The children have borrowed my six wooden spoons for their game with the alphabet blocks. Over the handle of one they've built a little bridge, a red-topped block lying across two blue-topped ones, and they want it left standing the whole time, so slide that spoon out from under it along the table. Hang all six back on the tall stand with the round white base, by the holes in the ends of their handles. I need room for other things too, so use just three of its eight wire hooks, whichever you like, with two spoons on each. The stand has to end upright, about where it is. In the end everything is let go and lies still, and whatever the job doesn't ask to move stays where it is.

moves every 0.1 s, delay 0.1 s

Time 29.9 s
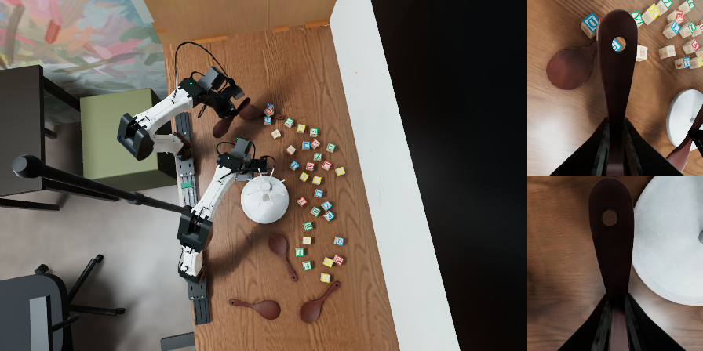C579 R482790307535592518515514402014 L476773360560580494546459421014

R481409454512465458490 L548445454504535466490
R478414455512467457490 L540441447504537465490
R475420457513468456490 L533439443504538465490
R477423459513476454490 L523439439504539466490
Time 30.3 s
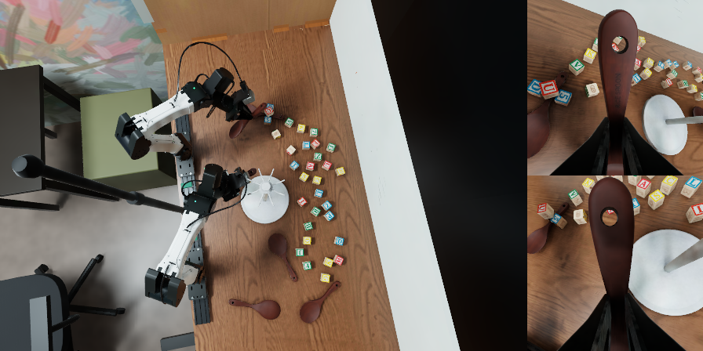C579 R476765295556564553553522418014 L491758348579556476502458409014

R481424460514484453490 L516438436504540466490
R492421460516500457490 L505439434504540466490
R502420456518514461490 L496440434505540467490
R515433459514524472490 L486444434505540468490
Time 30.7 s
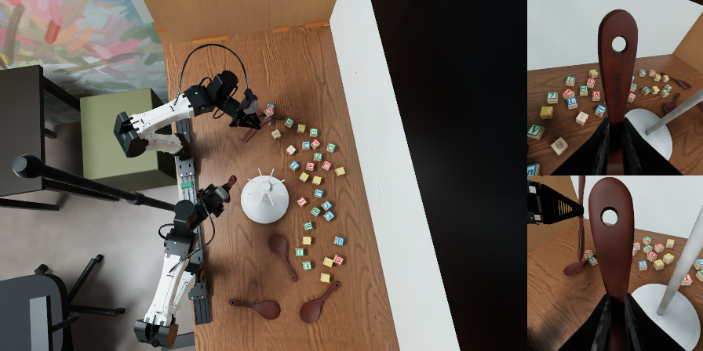C579 R472739287568518571570515430014 L496741331580531449456472415014

R524450459509530481490 L481447436505540468490
R528473470502527489490 L480460440503537475490
R526487480497522494490 L481471445501534481490
R517494488496514497490 L487485457499527490490
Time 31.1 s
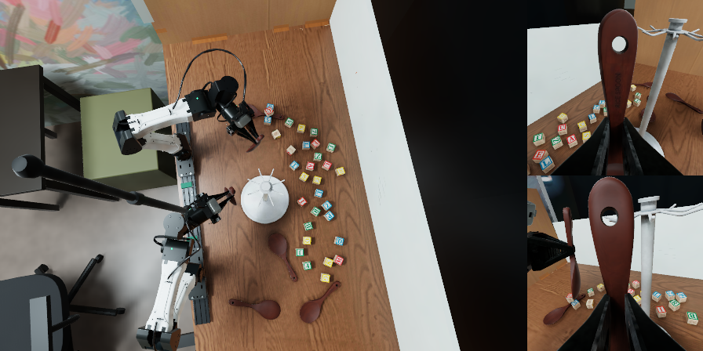C579 R479730280585503553553510416014 L491726312561512421421496439014

R511487489500509497490 L494496467498521497490
R506480489503505497490 L499502481498513500490
R505480490503504497490 L499502489499508500490
R504481491503503498490 L499500494499505499490
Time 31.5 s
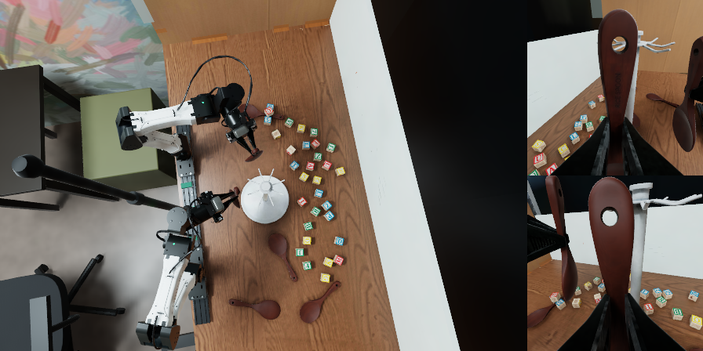C579 R481731279586504550550508414014 L491726306552511415415496447014

R503481492503503498490 L499500495499504499490
R502481493504503498490 L499500496499504500490
R501485494503502498490 L498502496499504502490
R500491496 L499502497499503501490
